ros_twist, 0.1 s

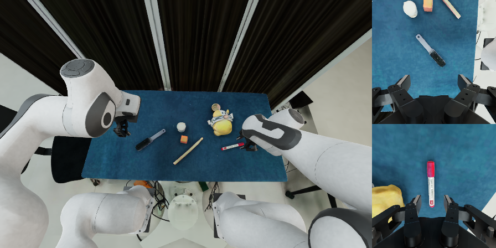R 328 -300 99, -8 26 -96, -95 -30 0, 42. L 324 250 305, -1 1 -100, -100 0 1, 85. Camera 114 -3 879, 36 2 -93, 7 -100 0

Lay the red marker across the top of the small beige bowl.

right_twist: {linear: {x: 0.000, y: 0.000, z: 0.000}, angular: {x: 0.00, y: 0.00, z: 0.00}}
right_gripper: {position: 0.042}
left_twist: {linear: {x: 0.000, y: 0.000, z: 0.000}, angular: {x: 0.00, y: 0.00, z: 0.00}}
left_gripper: {position: 0.085}
